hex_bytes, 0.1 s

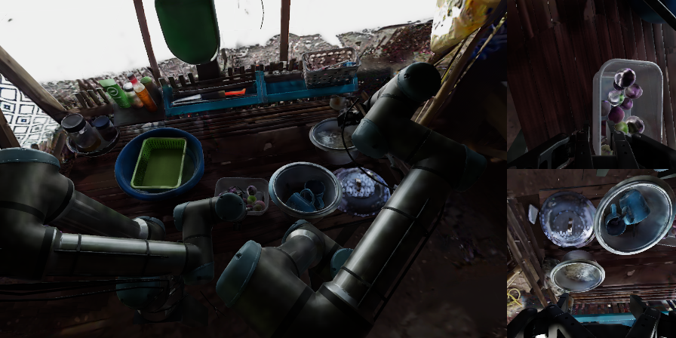R 303 623 568, -3 89 46, -100 0 -8, 88. L -66 945 430, 3 93 37, 4 -37 93, 27. Camera 1037, -1 83 55, 100 2 0

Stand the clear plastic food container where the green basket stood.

80080080080080080000080180184E800800800B19
